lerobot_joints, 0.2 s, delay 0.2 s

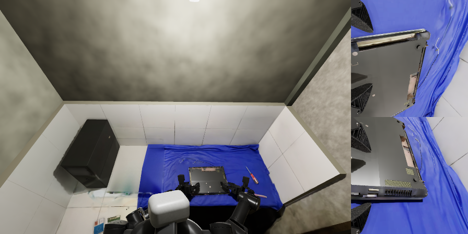R joints -16 -21 -36 -61 11 39 73, 459 -465 26, 65 49 -58, 17 -84 -52, 92. L joints -22 1 -55 -72 62 14 25, 454 -203 26, 60 -56 -58, -25 -81 53, 92. Camera -45 -29 1367, 70 0 -72, 1 -100 1
{"right_j1.pos": -15.7, "right_j2.pos": -21.4, "right_j3.pos": -35.8, "right_j4.pos": -61.0, "right_j5.pos": 11.4, "right_j6.pos": 39.1, "right_j7.pos": 72.6, "right_grip.pos": 100, "left_j1.pos": -21.7, "left_j2.pos": 1.0, "left_j3.pos": -55.0, "left_j4.pos": -71.5, "left_j5.pos": 62.1, "left_j6.pos": 13.6, "left_j7.pos": 24.6, "left_grip.pos": 100}

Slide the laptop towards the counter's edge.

{"right_j1.pos": -14.8, "right_j2.pos": -19.7, "right_j3.pos": -35.9, "right_j4.pos": -63.2, "right_j5.pos": 11.3, "right_j6.pos": 39.7, "right_j7.pos": 73.0, "right_grip.pos": 100, "left_j1.pos": -24.0, "left_j2.pos": 1.3, "left_j3.pos": -60.9, "left_j4.pos": -71.4, "left_j5.pos": 66.5, "left_j6.pos": 9.9, "left_j7.pos": 25.9, "left_grip.pos": 100}
